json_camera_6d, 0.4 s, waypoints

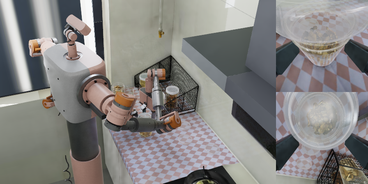R 64 138 1957, 0 82 57, -61 -45 65, 76. L 18 192 1977, 81 52 25, -10 56 -82, 77. Camera 1354, 0 -83 -56
{"right": {"position": [0.064, 0.138, 1.957], "rotation": [-0.790, 0.352, -0.503, -0.614, -0.448, 0.650], "gripper": 0.076}, "left": {"position": [0.018, 0.192, 1.977], "rotation": [0.572, -0.641, -0.512, -0.105, 0.562, -0.821], "gripper": 0.077}}

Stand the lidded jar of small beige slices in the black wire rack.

{"right": {"position": [0.067, 0.144, 1.958], "rotation": [-0.788, 0.355, -0.503, -0.615, -0.453, 0.645], "gripper": 0.070}, "left": {"position": [0.018, 0.192, 1.977], "rotation": [0.572, -0.641, -0.512, -0.105, 0.562, -0.821], "gripper": 0.070}}
